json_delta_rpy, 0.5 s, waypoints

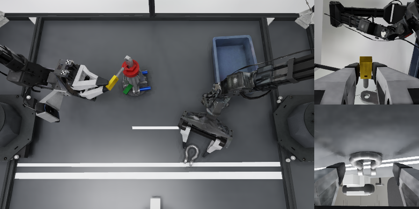R -66 -122 18, -66 28 -69, -41 -91 3, 57. L 82 123 176, -20 -95 24, -12 -22 -97, 15. Camera -130 -14 704, 29 1 -96, 0 -100 -1

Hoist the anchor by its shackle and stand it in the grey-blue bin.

{"right": {"position": {"x": -2.4, "y": 5.2, "z": -7.7}, "rotation": {"roll": 0.0, "pitch": 0.0, "yaw": 0.5}}, "left": {"position": {"x": 0.2, "y": 0.0, "z": 0.0}, "rotation": {"roll": 0.1, "pitch": 0.0, "yaw": 0.0}, "grip": 0.00}}
